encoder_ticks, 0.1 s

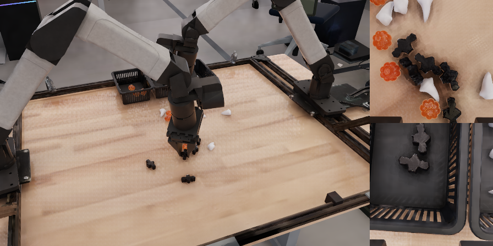R joints -13 125 88 -43 22 67, 163 -67 20, 40 2 -92, 5 -100 0, 16. L joints -20 130 95 -47 -22 -68, -85 24 17, 33 -22 -92, -58 -82 -1, 18. Camera -727 264 595, 77 -29 -57, -35 -94 0
1900,3475,3047,1556,2297,2806,16,1822,3527,3129,1517,1797,1279,18

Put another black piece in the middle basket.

1913,3408,3115,1442,2291,2792,0,1819,3493,3162,1465,1797,1276,0
